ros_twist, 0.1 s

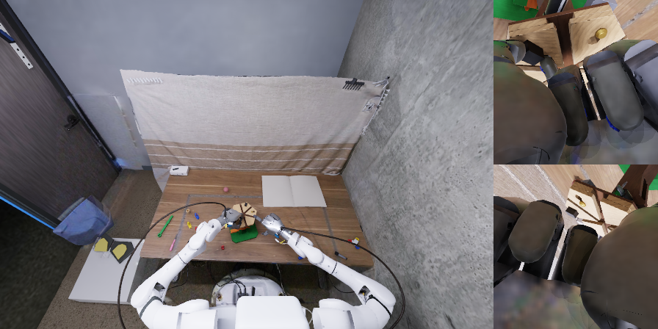R 484 -35 206, 34 40 -85, -78 -39 -49, 93, tips -25 -114 238, -29 -220 238, 4 -138 136, 28 -137 128, 36 -151 114. L 500 90 190, 1 -20 -98, 97 -23 6, 18, tips -52 154 219, -50 180 220, -24 140 124, -1 144 121, 16 150 113. Camera -42 73 1317, 67 -2 -74, -2 -100 1

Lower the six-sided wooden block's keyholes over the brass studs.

right_twist: {linear: {x: 0.000, y: 0.000, z: 0.000}, angular: {x: 0.00, y: 0.00, z: 0.00}}
right_gripper: {position: 0.094}
right_thumb: {thumb_x: 0.000, thumb_y: 0.000, thumb_z: 0.000}
right_index: {index_x: 0.000, index_y: 0.000, index_z: 0.000}
right_middle: {middle_x: 0.000, middle_y: 0.000, middle_z: 0.000}
right_ring: {ring_x: 0.000, ring_y: 0.000, ring_z: 0.000}
right_little: {little_x: 0.000, little_y: 0.000, little_z: 0.000}
left_twist: {linear: {x: 0.003, y: -0.007, z: 0.000}, angular: {x: 0.00, y: 0.00, z: 0.00}}
left_gripper: {position: 0.000}
left_thumb: {thumb_x: 0.000, thumb_y: 0.000, thumb_z: 0.000}
left_index: {index_x: 0.000, index_y: 0.000, index_z: 0.000}
left_middle: {middle_x: 0.000, middle_y: 0.000, middle_z: 0.000}
left_ring: {ring_x: 0.000, ring_y: 0.000, ring_z: 0.000}
left_little: {little_x: 0.000, little_y: 0.000, little_z: 0.000}
